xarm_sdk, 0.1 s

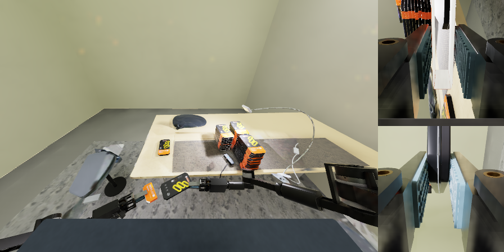R 416 -12 44, 1 100 0, 0 0 -100, 14. L 356 244 67, 55 -82 -15, -9 12 -99, 16. Base. Camera 103 0 705, 81 0 -58, 0 -100 0
right.set_servo_cartesian([416.4, -12.1, 43.9, -90.1, 0.1, -0.7])
right.set_gripper_position(143)
left.set_servo_cartesian([356.0, 244.0, 66.7, -98.7, -0.1, -145.9])
left.set_gripper_position(165)
base.move(0.0, 0.0, 0.0)

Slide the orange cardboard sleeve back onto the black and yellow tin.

right.set_servo_cartesian([416.4, -12.1, 44.0, -90.2, 0.1, -0.8])
right.set_gripper_position(0)
left.set_servo_cartesian([346.2, 229.3, 67.7, -100.3, 0.2, -151.0])
left.set_gripper_position(136)
